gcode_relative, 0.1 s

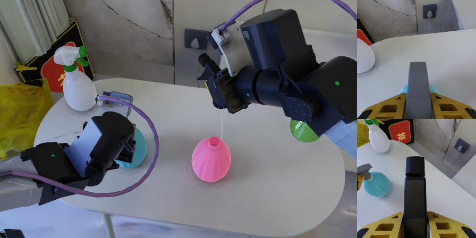R 291 -70 323, 58 46 -68, 63 -78 0, 16. L 280 126 172, 83 -10 -54, -16 -99 -6, 16. Camera -107 -22 819, 53 3 -85, 6 -100 0

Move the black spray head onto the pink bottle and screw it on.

T1 G91 G1 X0.0 Y0.0 Z0.0 A0.0 B0.0 C0.0 S0.3
T2 G91 G1 X-0.2 Y0.5 Z-0.1 A0.0 B0.0 C0.0 S0.0
